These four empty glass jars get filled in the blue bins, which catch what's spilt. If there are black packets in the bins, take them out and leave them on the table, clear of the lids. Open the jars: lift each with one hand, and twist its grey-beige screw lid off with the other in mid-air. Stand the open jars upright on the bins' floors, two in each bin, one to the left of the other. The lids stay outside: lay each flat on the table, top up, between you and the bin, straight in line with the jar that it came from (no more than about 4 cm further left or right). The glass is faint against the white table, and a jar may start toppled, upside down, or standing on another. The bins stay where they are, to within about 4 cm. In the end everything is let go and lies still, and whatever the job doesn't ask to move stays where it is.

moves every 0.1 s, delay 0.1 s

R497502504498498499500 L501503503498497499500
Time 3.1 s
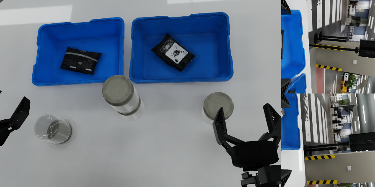C570 R533657292494504600599511506100e510617157 L391653306535515592594489467100e386622166

R494504507496497498500 L502506507495495498500
R488506516491493494500e540493500 L507512515489489496500e495503505
R481510523487489492500e557491504 L509518522485484495500e497508511
R473512530483484490500 L518521526482481493500
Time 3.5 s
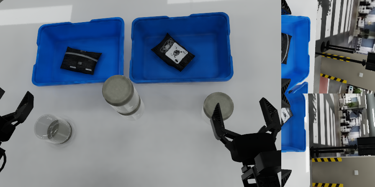C570 R531660297488514598599507511100e519616159 L390659310522526594597482482100e387623168

R469516534481483490500 L517523531480478492500
R471513540482483489500 L519521534480477492500e516528553
R471515542482483488500 L517521535480476493500e505527564
R471518545482483488500 L518525534479476493500
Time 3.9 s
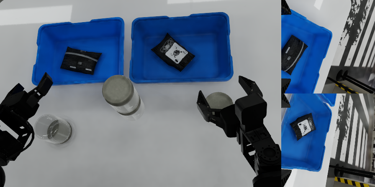C570 R521668307473541587595500530100e538617168 L394669320499550587595473517100e393631180

R470520547482483489500 L518526535479476493500
R472525549481483489500 L518525535480476494500e506508583
R472527550481483489500 L516526534480476495500e504499585
R476527548484485489500 L516527533479476495500
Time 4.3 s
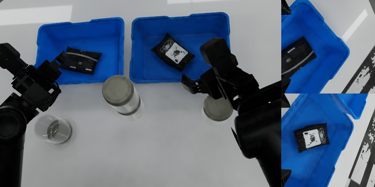C570 R510679324463568564585497552100e551622203 L399681331477575562578476558100e396638210

R477527545486486490500 L516527533479475496500
R482527533489490493500 L514523528483479497500
R486524526493494495500 L509519524486483498500
R492521514497498498500 L503515514490489499500
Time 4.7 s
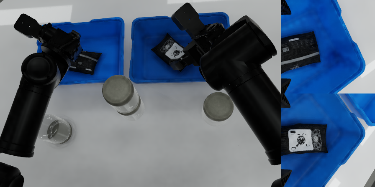C570 R500690340463583541573499568100e546617239 L405692343467590528551492586100e400630244

R493516509 L499508509495495501500
R498511504 L499507503
R498505503 L499504502
R500501502 L500502501e492496506
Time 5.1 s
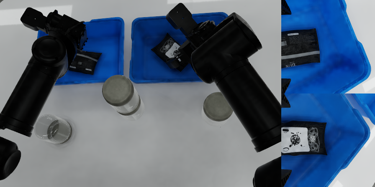C570 R497697344463585538572500569100e541618245 L406696347465592516541499591100e401622257

Le490496506
L498499501
hold
hold
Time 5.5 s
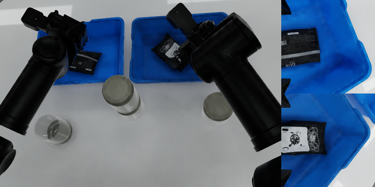C570 R497697344463585538572500569100e541618245 L406697348466592516541499591100e399622258

hold
hold
hold
hold
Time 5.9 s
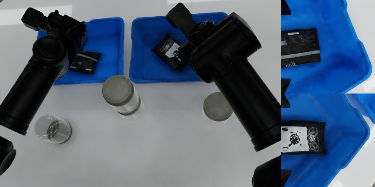C570 R497697345463585538572500569100e541618245 L406697347466592516541499591100e399622258

hold
L501500500499499499500
R500500499 L503499499499499497500
R501499498500501499500 L507498499498498494500
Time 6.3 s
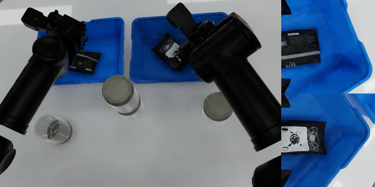C570 R497697345463585538572500569100e541618245 L406697347466593515541500591100e399621259

R502498496 L510497498496497492500
R502499494499502500500 L511497498496497492500e492493509
R502500494 L512497498497497492500e490493509
R501501496499502500500 L505498499498499496500
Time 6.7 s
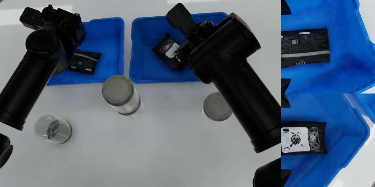C570 R497696344465585539573499568100e541618244 L411696346477597509537500593100e398620261

R501502497 L505500500498500496500
R500502499 L503502500
R498503499 L500502501
R499503499 Le493496505
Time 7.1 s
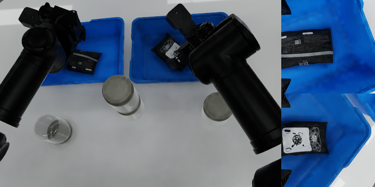C570 R498696343466586539574500567100e541618244 L412697346480598507536501593100e396619262

L501501501e491495505
L498500502
hold
hold
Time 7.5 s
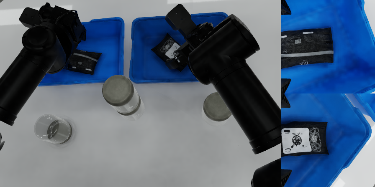C570 R497697343465586539574500567100e540618244 L412697346481598507536500593100e394617263

hold
R498506502 L498506501
R495512504 L497512501
R489523510 L494527502500500501500
R486531515 L491537504501501501500
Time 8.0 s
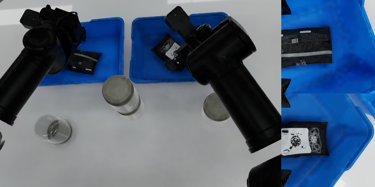C570 R496700344465586539574500567100e538619245 L411701347481598508536499593100e395616264

R487530513 L489535501e514485514
R492525510 L490528500
R497513508 L493514502
R499505504 L497506499
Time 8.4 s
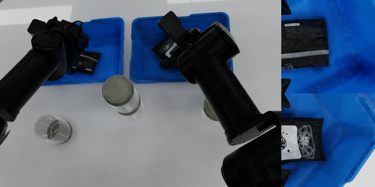C570 R491711349465585538574500567100e529620250 L408713348481598509537498593100e401611269

R500500503501500500460 L498502499499501500460
R499499502501500501460 L500501499499501500460
R500499500500500501460 L500500500500500500460
R501498499500500500460 L501500500500500500460e498501499
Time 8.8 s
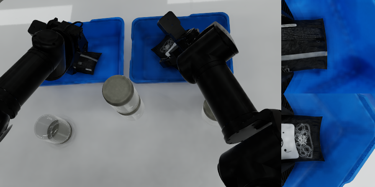C570 R491711350465585539574500567075e528619251 L407714348480598508538500593081e404608271

R502502497499501499460 L499502497500500500460
R502502497499500500460 L498502498500500501460
R502502498499500500460 L499502498500500500460e501499500
R502502498500500500460 L500502498
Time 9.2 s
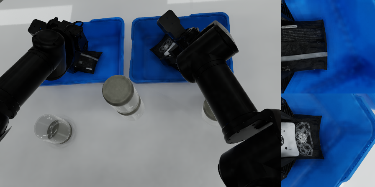C570 R490711350465585539574500567065e528619251 L407714348480598509538499593077e403609271

R502502498 L500502498e500499501
R501502498 L500502498
R501502498 L500502498e502498502
R501502498 L500501499e502498502
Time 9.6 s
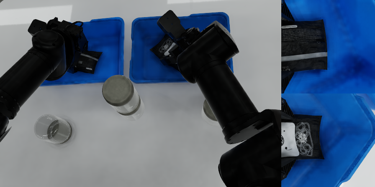C570 R490711350465585540574500567065e528619251 L407714348480598509538499593077e403609270

R501502498 L500501498e502498502
R501502498 L500502498
R501502498 L500502499e502497502
R501502498 L500501499e503497502
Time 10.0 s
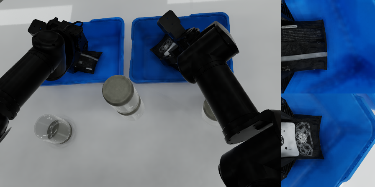C570 R490711350465585540574500567065e528619251 L407714348480598509538499593077e403610270

R501502498 L500501499
R501502498 L500501498
R501502498 L500501498
R501502498 L500502499e502497502
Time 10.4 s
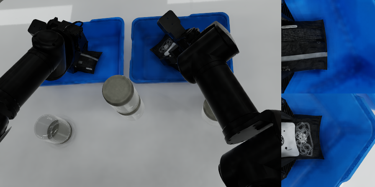C570 R490711350465585540574500567065e528619251 L407714348480598509538499593077e403609270

R501502498 L500502499e503496503
R501502498 L500501498
R501502498 L500501498
R501502498 L500502498e502499501
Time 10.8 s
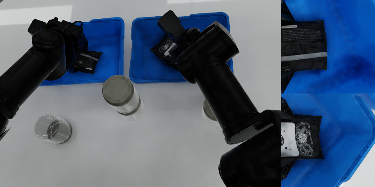C570 R490711350464585540574500567065e528619251 L407714348480598509538499593077e403609271

R501502498 L500502498e504497502
R501502498 L500502498e503497502
R501496499 L500495498e492506496
R501490499 L500489498
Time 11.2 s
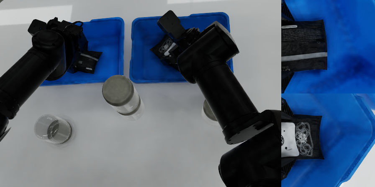C570 R491711350465585540574500567065e528619251 L407714348480598509538500593077e402610270

R500472500 L501472502
R496455504 L504458505
R497442508 L502448506
R500440507502501501490 L501443504502502499490
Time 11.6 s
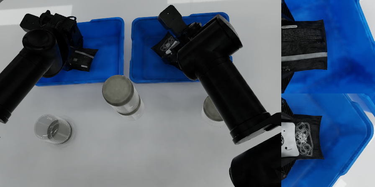C570 R492701348466586538575500567065e533619249 L406703347480598507537501593077e391615266

R514447506502504501490 L489451501502509499490
R524456505503506501490 L479461499501514499490e447491495
R545475500502509501490 L458479493501522500490e434486490
R555488496502512501490 L447487492502529501490
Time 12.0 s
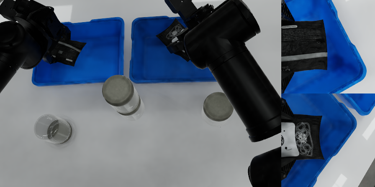C570 R501685348469586540579500561065e540616247 L400687346483598510551500586077e374614262

R566496494501515500490 L437498486500532501490
R565497494501515501490 L436501486500533501490
R568498495502515501490 L433502486500533501490
R569498495502515500490 L433502486500533501490
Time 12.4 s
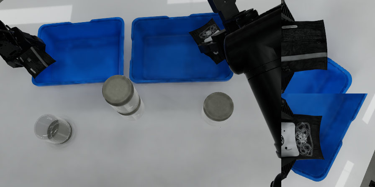C570 R526685344477586546590500544065e548617238 L375686341490598518584499554077e351605255

R566501495501514500490 L440510488500528501490
R563503496501514500490 L449517489500523501490
R550514497501511500490 L469531492500516501490
R538523498502508501490 L479540495500509501490
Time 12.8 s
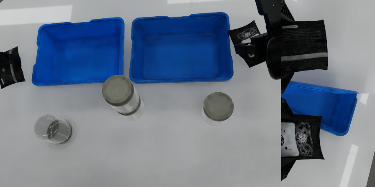C570 R550687341486586549596499528065e552616233 L355691336497598521598499520077e341596253

R520537500501505501490 L495545497499505500490
R510546501 L499543499
R499541503 L502530501
R499531505 L500520500
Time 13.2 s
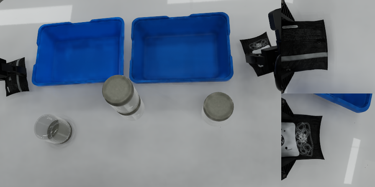C570 R561704339490586550598500520065e549618233 L350710335498598521599499512077e347600256

R498517507 L499509501
R497508507 L501504501
R500500500500500500490 L500500500
R500500500 L500500500
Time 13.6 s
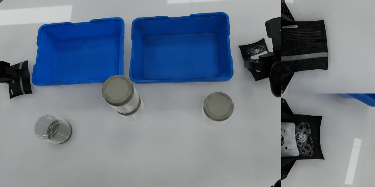C570 R561711340490586550598500520065e547619235 L349714334498598521599500512077e350602258

R499495499
R499495500 L502499502
R498495503 L502499502
R498495505 L502499502
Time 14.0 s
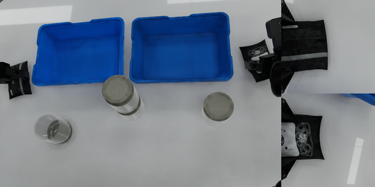C570 R562711338491587549598500519065e547619235 L349714334498598521599500512077e349602257

R498495505 L501499501
R498496506
R498496506
R498496505
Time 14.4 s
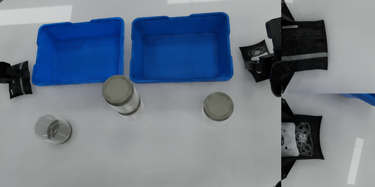C570 R562711338491587549598500519065e547619235 L349714334498598521599500512077e349602257

R498496504
R499497503
hold
hold
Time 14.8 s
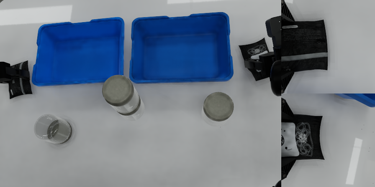C570 R561710339490586550598500520065e547619235 L349714334498598521599500512077e349602257

hold
hold
R500500500501500500536 L500500501500499500524
R500500500501500500536 L500500500500499500524
R500502499500500500532 L500500500500500500521
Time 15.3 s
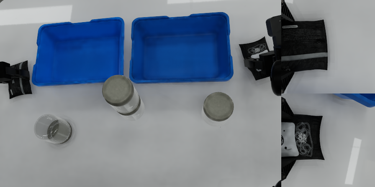C570 R561710340490586550598500520075e547619235 L349714334498598521599500512082e349602257

R500502498500500500517 L501500500499500500512
R500501499500500500505
hold
hold
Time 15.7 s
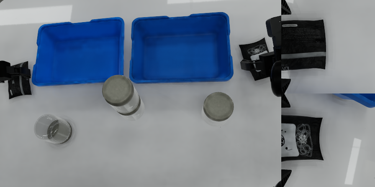C570 R561710339490586550598500520100e547619235 L349714335498598521599500513100e350602258

hold
hold
hold
hold
hold
